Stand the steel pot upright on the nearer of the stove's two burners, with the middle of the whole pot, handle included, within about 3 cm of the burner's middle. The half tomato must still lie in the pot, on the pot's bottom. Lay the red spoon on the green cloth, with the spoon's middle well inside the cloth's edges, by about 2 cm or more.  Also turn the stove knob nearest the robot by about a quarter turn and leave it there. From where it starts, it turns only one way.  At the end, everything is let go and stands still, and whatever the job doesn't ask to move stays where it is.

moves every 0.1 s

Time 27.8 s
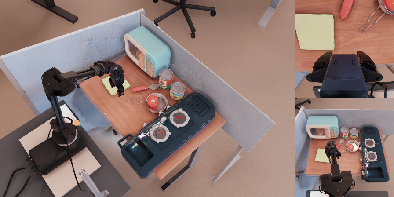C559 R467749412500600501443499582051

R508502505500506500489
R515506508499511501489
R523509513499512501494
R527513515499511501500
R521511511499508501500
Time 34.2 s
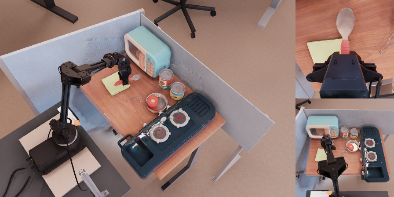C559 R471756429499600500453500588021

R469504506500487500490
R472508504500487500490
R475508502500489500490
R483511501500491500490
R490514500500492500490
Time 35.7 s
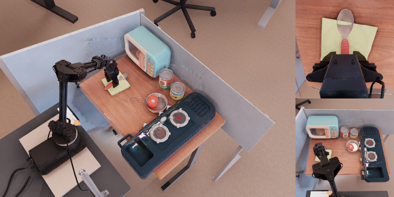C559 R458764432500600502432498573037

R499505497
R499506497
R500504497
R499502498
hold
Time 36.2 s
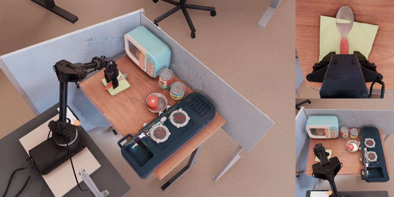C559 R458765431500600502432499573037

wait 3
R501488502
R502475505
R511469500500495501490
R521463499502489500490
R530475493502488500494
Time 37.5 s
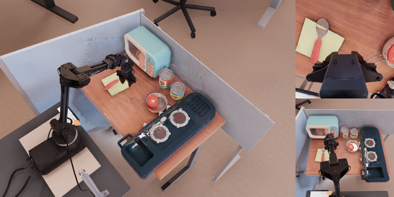C559 R479753424501600501410500543028

R536499485500491501500
R537499484500490500500
R536499486501491500500
R536499485501491501500
R536499484500490501500
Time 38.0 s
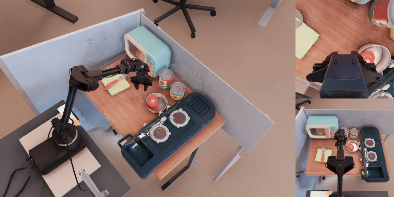C559 R496753417502600500402502522028

R535499485500491501500
R535499485500491501500
R535500485500490500500
R532500486501492500500
R521500489501496501500
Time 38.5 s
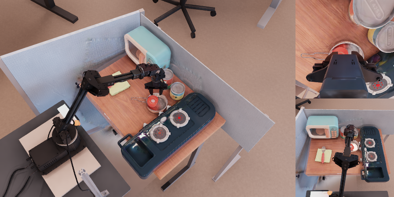C559 R511753411502600500400502503028

R517501490500496501500
R516501493500495501500
R515502494501496501500
R513502493501497501500
R511501494500498501500
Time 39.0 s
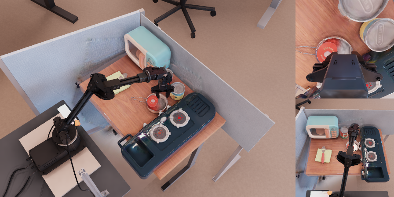C559 R518754408502600499400502494028

R509499495501498501500
R508500496501497500500
R509499495
R508500496501498501500
R506499496
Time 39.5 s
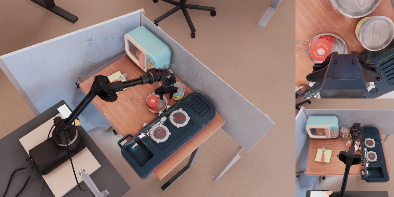C559 R521755407502600499401502489028

R503500497
R502498499
R501498500
R501497500
R501498500
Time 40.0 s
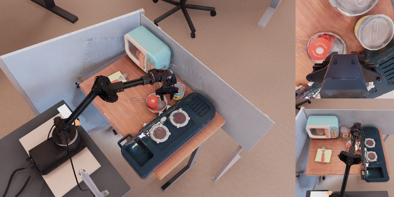C559 R522755406502600499401501489028

R501498499
hold
hold
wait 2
R500508500
R500517499
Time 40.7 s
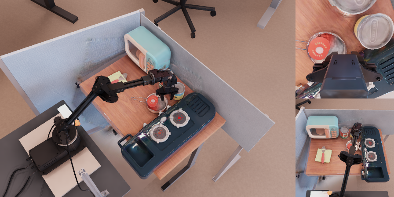C559 R522755406502600500401502489028

R499523500
R498525498
R498521499
R498517499
R498510499500500500473
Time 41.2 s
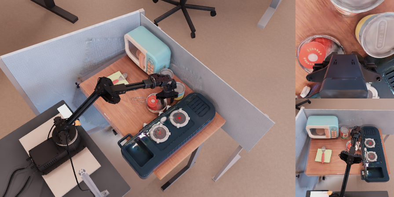C559 R522763406502600500401502489021

R499506499500500500473
R499503499500500500487
R499503500500500500491
R500504500500500500492
R499504500499501500492
R499489500
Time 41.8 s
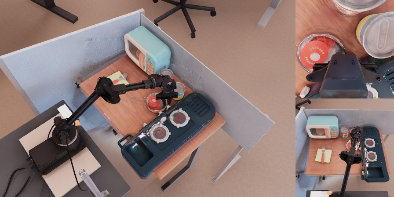C559 R522763406502600500401502488009

R500474501
R501465501
R502463502
R503461503
R503460503
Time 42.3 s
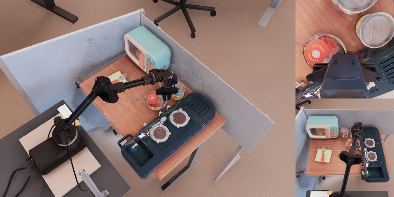C559 R522752406498600498401498489007

R502474501
R502486501
R501492502
R500492502
R500493501
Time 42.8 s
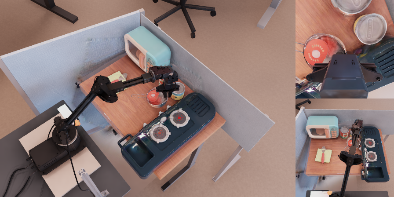C559 R522748406499600499401499489007

R500494500
R501494501
R500496501
R500498501
hold
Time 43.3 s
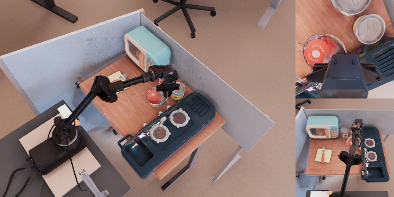C559 R522747406500600499401500488007

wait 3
R501498489500493500494
R503497477500486500494
R505497467501486500494
R507500459500490500494
R507500460500492500494
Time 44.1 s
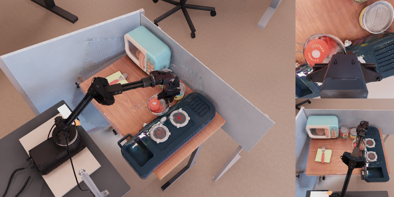C559 R523745397500600499405499469007

R507499462500491500494
R507499461500490499494
R506500462500491500494
R505501463500490500494
R504504466500489500494
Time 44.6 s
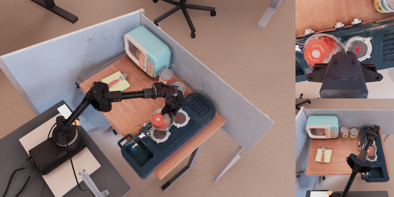C559 R526744378500600499414499449007

R503504472500491500494
R501510483500495500494
R500514492500497499494
R499515495500497500494
R499514496500497501494
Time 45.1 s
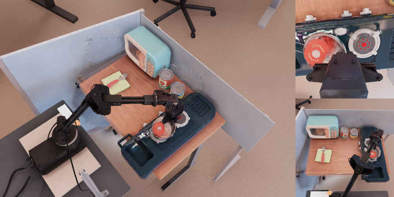C559 R526747373501600499418500443007

R499513497
R499510497
R499510497
R499513497
R499515497
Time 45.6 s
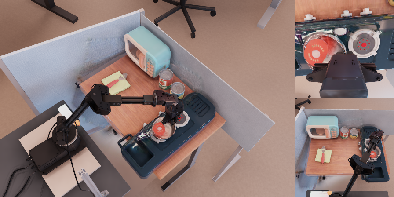C559 R526748373502600499419501442007

R499516497
R499514497500498501521
R498514497500499501521
R497512497500500502515
R499507497
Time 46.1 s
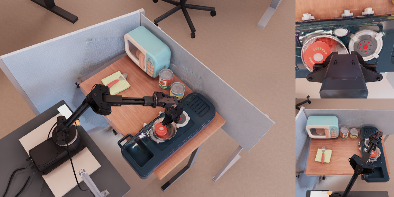C559 R526751373502600499419501441027

R499506497
R499506497
R499505498
R500504499
R499503500
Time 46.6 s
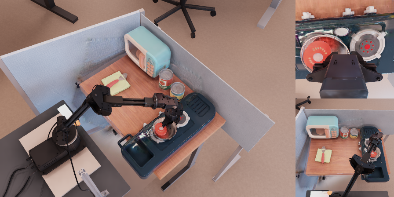C559 R526752372501600499419500441027

R500501500
hold
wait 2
R502487501
R504475502
R505465503499500501500
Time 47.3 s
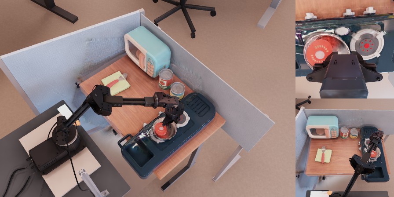C559 R526748372499600498419498441027

R506460502498499501500
R492473508494499506510
R478486512490498510510
R470498518488497512506
R468505519488497512500
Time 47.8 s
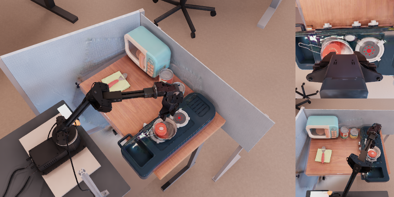C559 R519741376484598488422480440037

R478504512492498508500
R479502510492498507500
R471504511489498510500
R478503508492499508500
R479506510492498507500
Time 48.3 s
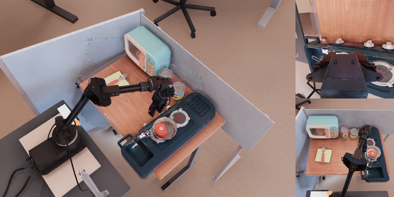C559 R507745382469592476429461442037

R473510509489498510500
R479508506491498508500
R484513503492498507500
R486518497490499508500
R486519496490498509500
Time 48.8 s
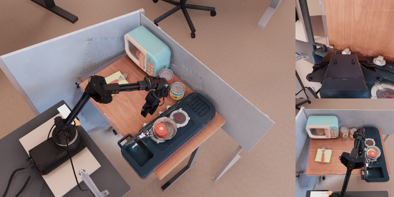C559 R499751383458583464437445446037

R491517495493499506500
R495513495495499504500
R497511494495499503500
R498509495496499502500
R498508495496500501500
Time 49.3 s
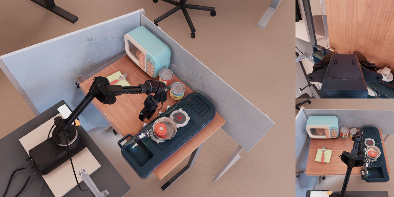C559 R497757381453578459442437449037

R499507495497500501500
R500507496497499501500
R500507495497500500500
R500506496497500500500
R500503496
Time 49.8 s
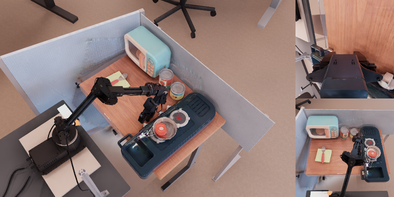C559 R496761380451576457443435450037

R501501498
R501500498
R501500498
R501499498
hold
